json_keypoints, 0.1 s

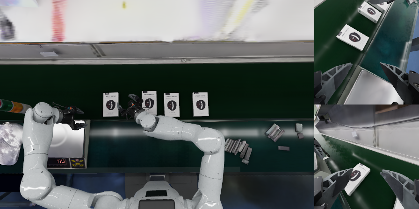R 513 192 158, 62 63 -46, 64 -75 -15, 78. L 405 428 156, 0 -46 -89, -86 -45 23, 78. Camera 301 -5 1221, 17 0 -98, 0 -100 0
{"right": {"points": [438.5, 115.9, 213.6, 481.7, 228.2, 165.5, 544.9, 154.8, 150.7]}, "left": {"points": [404.7, 483.0, 262.9, 363.1, 406.0, 167.5, 447.2, 450.2, 145.0]}}

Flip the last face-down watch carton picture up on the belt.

{"done": true}
